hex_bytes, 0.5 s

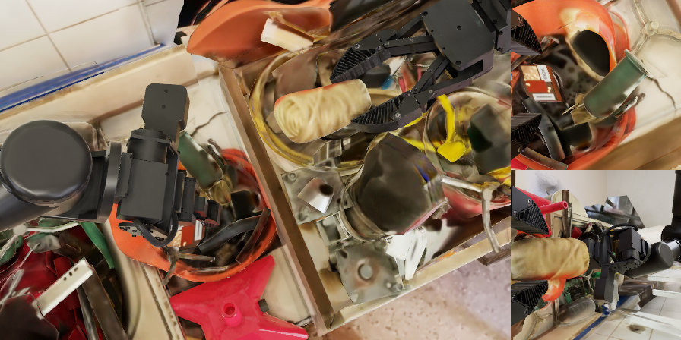R 109 505 288, -85 40 -34, -36 4 93, 54. L -110 706 210, 1 99 14, 100 0 -8, 68. Camera 792, 0 93 37, 100 0 0

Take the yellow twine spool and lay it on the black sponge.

6085305317DD9AC788E037FE7FC8028008008005A9
